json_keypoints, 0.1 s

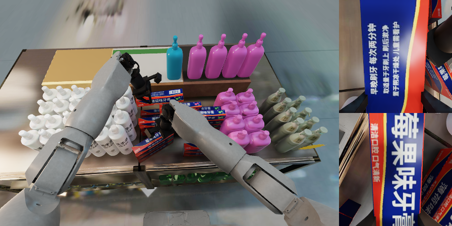R 511 86 141, -12 22 -97, 84 54 2, 32. L 640 141 284, -19 -42 -89, -98 0 21, 47. Base. Head 0 58. Camera 161 61 934, 52 -2 -85, -2 -100 1
{"right": {"points": [525.5, 59.3, 257.1, 489.0, 71.9, 140.5, 532.9, 100.0, 141.4]}, "left": {"points": [662.9, 191.1, 390.5, 606.8, 140.9, 291.2, 672.2, 140.8, 276.9]}, "base": [0.0, 0.0, 0.000], "head": [0.000, 1.016]}

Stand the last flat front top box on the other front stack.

{"right": {"points": [526.2, 60.0, 256.5, 478.2, 65.6, 139.6, 545.5, 108.8, 141.4]}, "left": {"points": [663.0, 191.0, 390.3, 614.8, 140.8, 289.3, 664.3, 140.7, 278.4]}, "head": [0.000, 1.018]}
